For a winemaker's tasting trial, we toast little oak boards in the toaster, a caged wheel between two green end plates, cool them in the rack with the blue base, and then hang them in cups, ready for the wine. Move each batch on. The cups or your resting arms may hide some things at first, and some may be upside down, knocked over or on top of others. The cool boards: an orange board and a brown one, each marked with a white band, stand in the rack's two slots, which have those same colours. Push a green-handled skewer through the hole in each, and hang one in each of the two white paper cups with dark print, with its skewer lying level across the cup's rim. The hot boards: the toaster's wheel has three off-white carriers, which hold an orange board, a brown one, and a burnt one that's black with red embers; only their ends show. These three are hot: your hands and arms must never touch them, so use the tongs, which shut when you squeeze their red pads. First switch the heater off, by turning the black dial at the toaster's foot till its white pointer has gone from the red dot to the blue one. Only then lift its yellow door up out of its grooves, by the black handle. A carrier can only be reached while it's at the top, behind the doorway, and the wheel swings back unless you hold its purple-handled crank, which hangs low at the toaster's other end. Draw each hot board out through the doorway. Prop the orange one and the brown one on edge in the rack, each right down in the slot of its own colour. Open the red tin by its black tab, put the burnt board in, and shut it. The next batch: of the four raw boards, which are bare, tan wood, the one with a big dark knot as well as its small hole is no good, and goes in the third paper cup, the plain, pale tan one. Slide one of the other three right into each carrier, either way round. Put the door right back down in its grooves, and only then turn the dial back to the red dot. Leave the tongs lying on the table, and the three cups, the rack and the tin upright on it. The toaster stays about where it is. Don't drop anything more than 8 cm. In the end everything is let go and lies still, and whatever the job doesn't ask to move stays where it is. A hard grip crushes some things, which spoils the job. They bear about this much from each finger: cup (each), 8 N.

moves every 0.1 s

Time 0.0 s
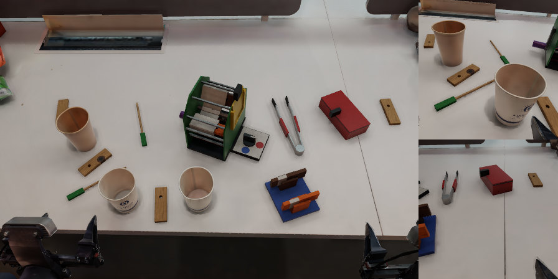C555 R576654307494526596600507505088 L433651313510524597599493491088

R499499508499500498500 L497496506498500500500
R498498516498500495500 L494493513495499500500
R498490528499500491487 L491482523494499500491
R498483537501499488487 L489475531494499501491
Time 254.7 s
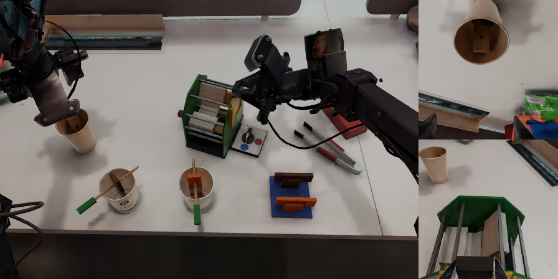C555 R511637375416542535538499592026 L419629371483592534411500454059

R501502500 L502499499
R501502500 L501503500
R501503500 L500505500
R501502500 L500505501
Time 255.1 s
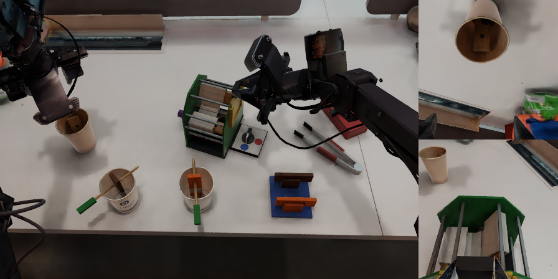C555 R511637375416542535538499592026 L419628370483593534411500454059

R501502500 L500505501
R501502500 L500505501
R501502500 L500504501
L500503501
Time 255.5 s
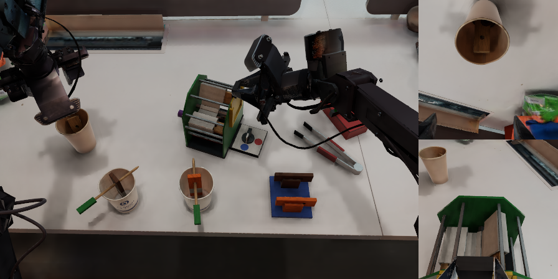C555 R511637375416542535538499592026 L419629371483593533411500454059

hold
hold
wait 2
R500501500499500499519
R500501500499500499519
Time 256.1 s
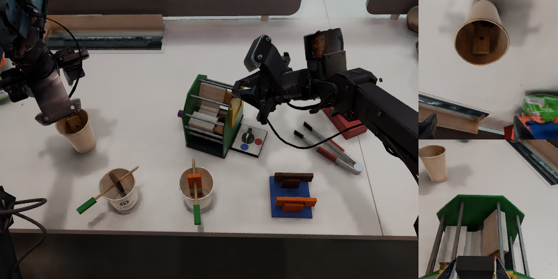C555 R511638375417544535539500592034 L419629371482593533411500453059

R500501500500499500516
R500495501
R500495501
R500495501
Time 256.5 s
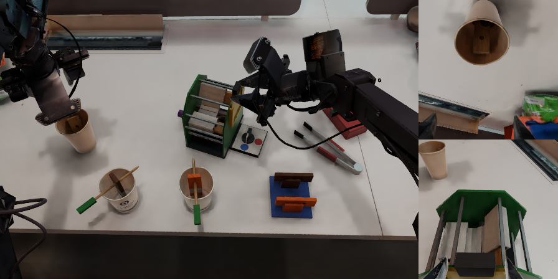C555 R511639375417544535539500592043 L419629371482593533411500453059

R499496500
R499496500
R500497500
R505496498
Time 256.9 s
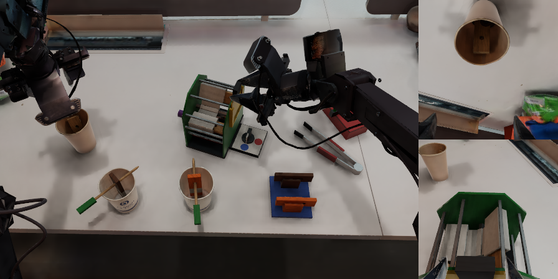C555 R511638375417543534538500592043 L419629371482593533411500453059

R511493496
R522497492500497499491
R531502489499494498491
R528518492498489496482
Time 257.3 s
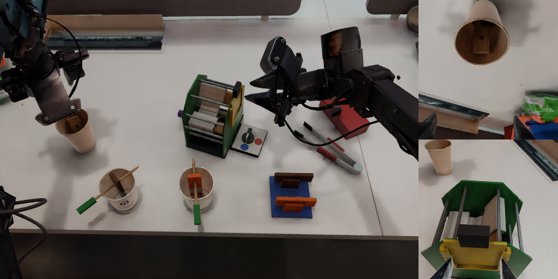C555 R518637373416543532535499594035 L419629371482593533411500453059

R519531495498486495486
R508530494498487496493
R507534493497487497486
R509530496499486497486
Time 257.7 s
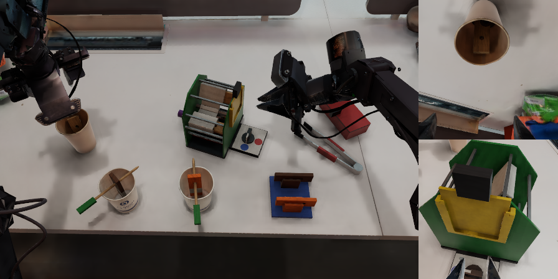C555 R524648373414548517518498598013 L419629371482593533411500453059

R509528496499488497492
R508526494497490497491
R506519496498491498493
R504517494498492499500
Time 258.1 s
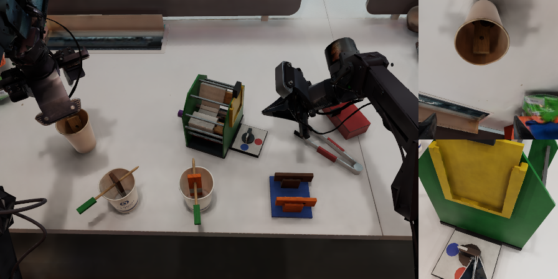C555 R527657374414551507506498600000 L419629371482593533411500453059

R504515494497493499500
R504511495497495500500
R502508494497496500500
R501507495497496500500
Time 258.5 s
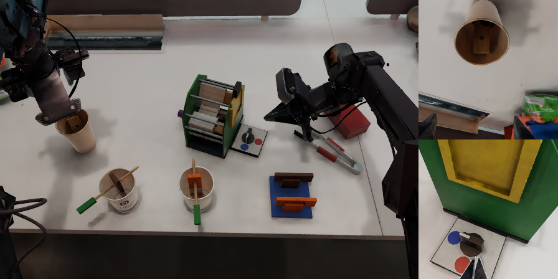C555 R528662374415552501500498600000 L419629371482593533411500453059

R501507495497496500500
R502508494497497500500
R503508495497497500500
R502505496497498500500
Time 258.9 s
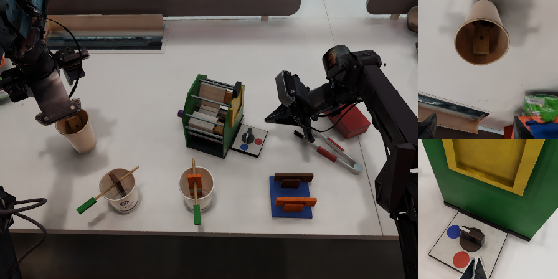C555 R529664374415553498496498600000 L419629371482593533411500453059

R501503494497499500500
R500501495497499500500
R500499496
R500499496
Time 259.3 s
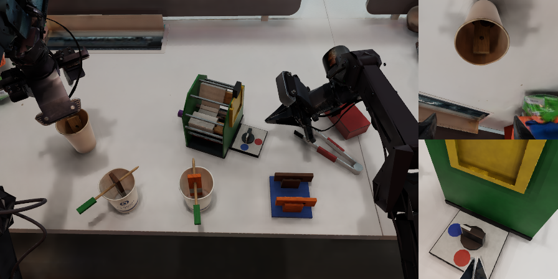C555 R529664374415553497495498600000 L419629371482593533411500453059

R500502495497500500500
R499501496
R499498499
R499495500
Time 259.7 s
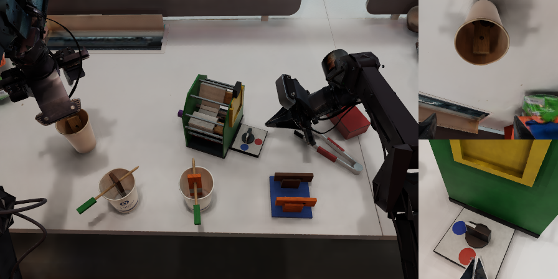C555 R529666373415553496495501600000 L419629371482593533411500453059

R499496500
R499498499
hold
hold
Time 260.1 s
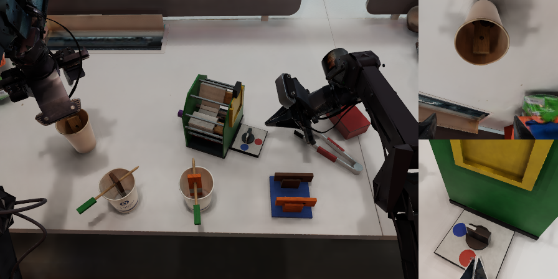C555 R529665373415553496495500600000 L419629371482593533411500453059

hold
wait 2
R495504500
R490507500
R485511500500500501500
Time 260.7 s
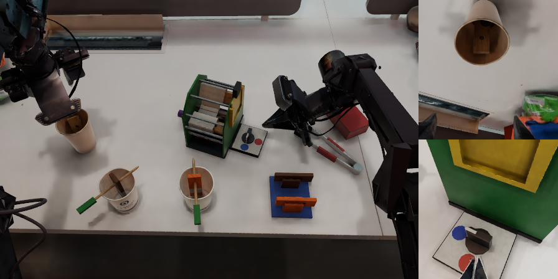C555 R528666372415553496495501600000 L419629371482593533411500453059

R483513499
R489514501
R495513502
R498511503
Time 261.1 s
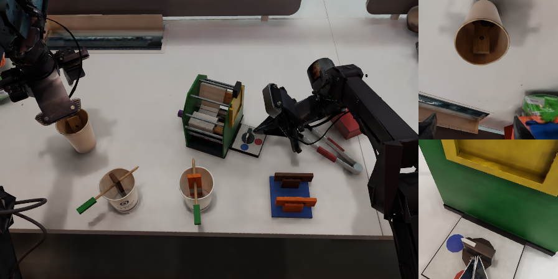C555 R523671372415552495495501600000 L419629371482593533411500453059

R497509503
R495506504
R494505504
R495506506
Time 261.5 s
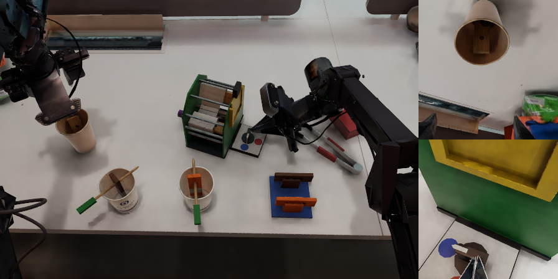C555 R521672374414552497496499600000 L419629371482593533411500453059

R496506506
R494507503
R493507501
R492507499
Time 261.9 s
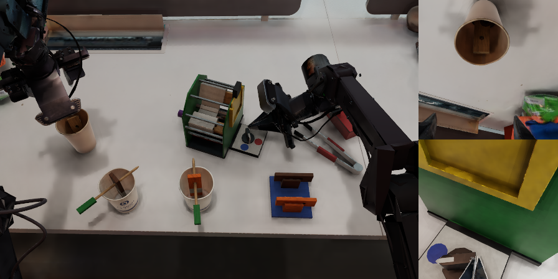C555 R520671375414552497496499600000 L419629371482593533411500453059

R492507496
R493508494
R493506492
R496502496
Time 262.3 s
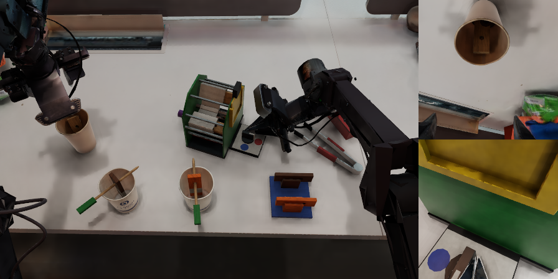C555 R518674374415552497496500600000 L419629371482593533411500453059

R497501497
R497501497
R497501497
R500498501
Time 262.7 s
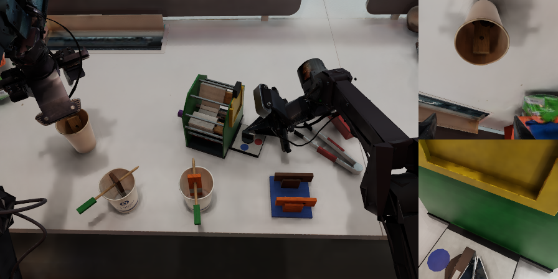C555 R518673374415552497496500600000 L419629371482593533411500453059

R502495505
R510489502
R518486496
R517485495
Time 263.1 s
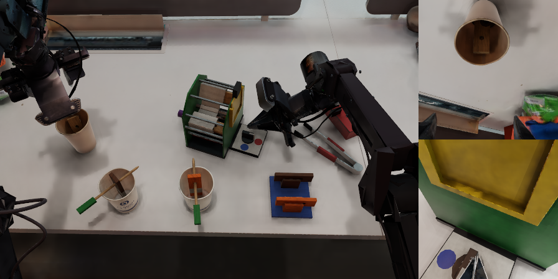C555 R519669374415552495495501600000 L419629371482593533411500453059

R515485497
R509489499
R503495500
R501499501
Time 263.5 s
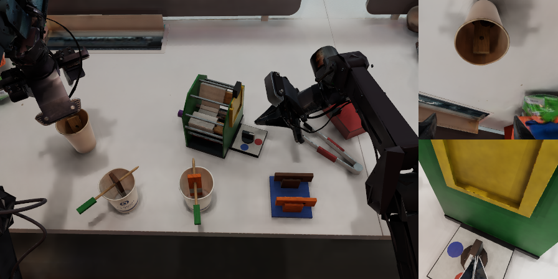C555 R523664373415552496496501600000 L419629371482593533411500453059

hold
R501503500
R502503500
R501502501
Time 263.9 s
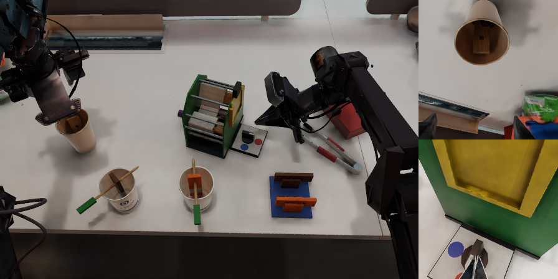C555 R523664373415552496496501600000 L419629371482593533411500453059

R501501502
hold
R501502501
R501502500
R500502500
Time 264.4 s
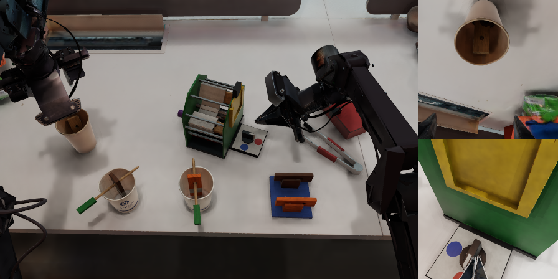C555 R524664374415552496496500600000 L419629371482593533411500453059

hold
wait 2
R503497498499500500514
R506493497499500500512
R509489495499500500525
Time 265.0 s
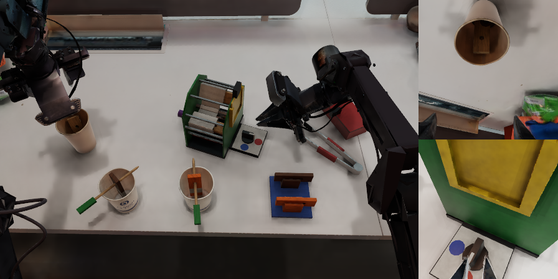C555 R524664373415552495495501600015 L419629371482593533411500453059

R509487494500500500517
R509483494500500500526
R510480495501500500517
R509480493501500500524
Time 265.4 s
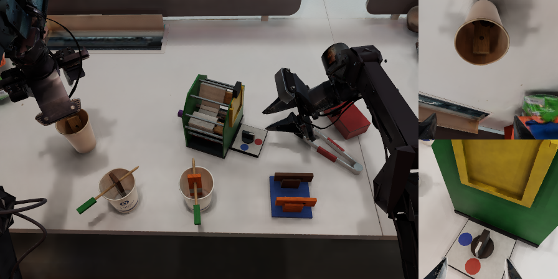C555 R529660371415553496496502600046 L419629371482593533411500453059

R509480493501500500516
R509481494501500500510
R509483494
R505487495
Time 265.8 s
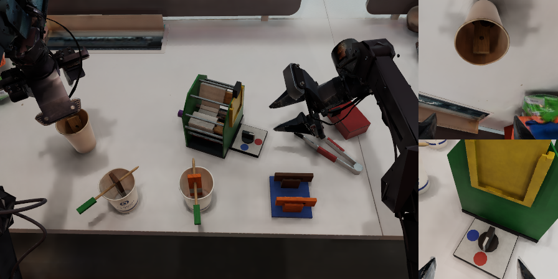C555 R532655370415553496496502600060 L419629371482593533411500453059

R502490497
R500493498
R499494498
R499495499
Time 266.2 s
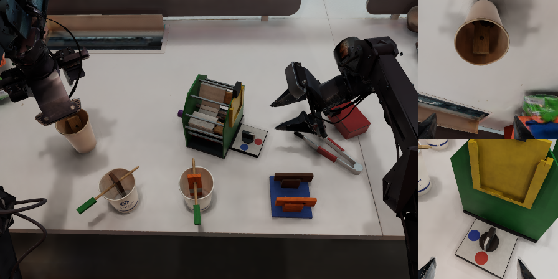C555 R532654369415553496496502600060 L419629371482593533411500453059

R500495499
R500495499
R499497499
R499498500
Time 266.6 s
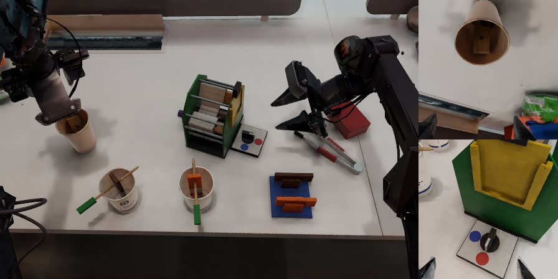C555 R532653369415553496496502600060 L419629371482593533411500453059

R499499500
hold
hold
hold
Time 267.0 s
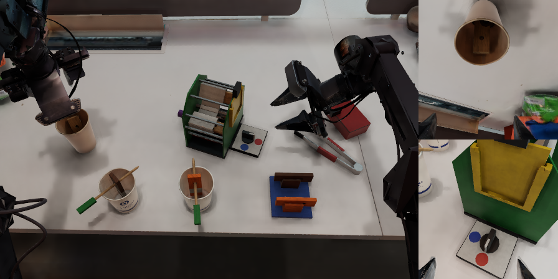C555 R532653369415553496496501600060 L419629371482593533411500453059

hold
hold
hold
hold
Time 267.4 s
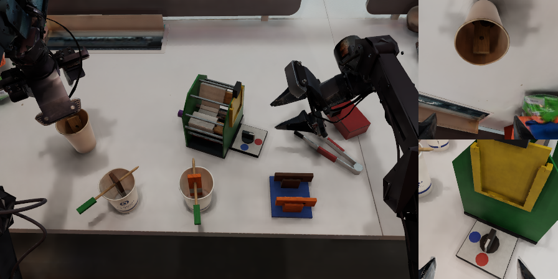C555 R532653369415553496496501600060 L419629371482593533411500453059

hold
hold
hold
hold
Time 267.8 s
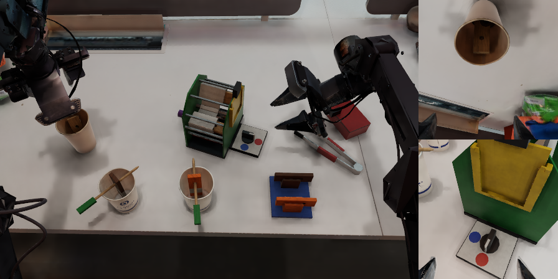C555 R532653369415553496496501600060 L419629371482593533411500453059

hold
hold
hold
hold
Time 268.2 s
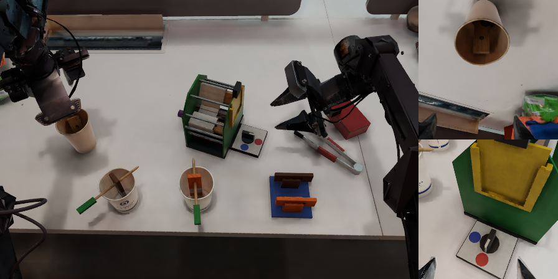C555 R532653369415553496496501600060 L419629371482593533411500453059

done
